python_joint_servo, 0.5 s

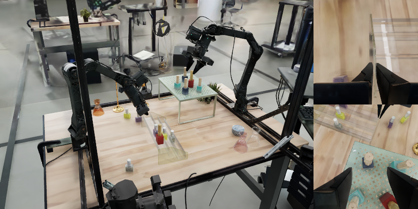R joints -29 81 89 -74 -25 -41, 86 -163 280, -18 55 -82, 95 30 -1, 45. L joints 15 92 54 -25 10 18, 68 98 84, -5 -49 -87, -100 8 1, 4. Camera -1062 483 789, 82 -32 -48, -37 -93 0
right.servo_j([-0.500, 1.410, 1.555, -1.291, -0.429, -0.716])
right.gripper.move(0.045)
left.servo_j([0.266, 1.600, 0.946, -0.444, 0.175, 0.306])
left.gripper.move(0.004)

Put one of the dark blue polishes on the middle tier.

right.servo_j([-0.470, 1.413, 1.473, -1.199, -0.421, -0.698])
right.gripper.move(0.046)
left.gripper.move(0.000)
